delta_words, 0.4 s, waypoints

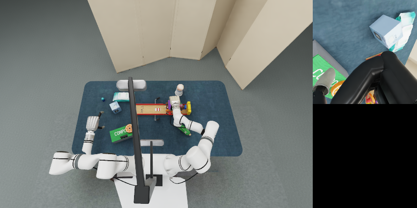R 104 1141 525, -40 91 -1, 0 1 100, 87, tips -23 77 137, -30 156 144, -32 80 87, -42 81 67, -56 83 55. L -439 1065 365, 38 81 45, 0 -49 87, 103, tips -1 69 141, 8 164 142, 18 80 84, 35 78 77, 50 82 63. Camera 1260, -2 90 43, 100 2 0

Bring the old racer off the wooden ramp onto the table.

R left 31 up 59 near 66 tipaway 1 ccw 26 close 17t500500500i500500500
